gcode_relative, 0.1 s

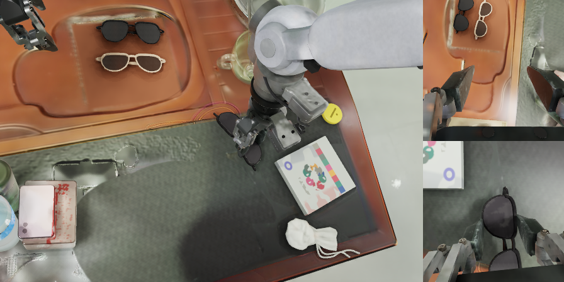R 419 -126 46, -21 -12 -97, -52 85 1, 42. L 521 235 269, 11 -36 -93, -97 -25 -1, 64. Camera 154 207 857, 31 -29 -91, -10 -96 27

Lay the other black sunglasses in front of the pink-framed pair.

T1 G91 G1 X6.0 Y9.3 Z8.1 A-0.1 B-0.3 C-5.4 S0.0
T2 G91 G1 X0.0 Y0.0 Z0.0 A0.0 B0.0 C0.0 S64.4
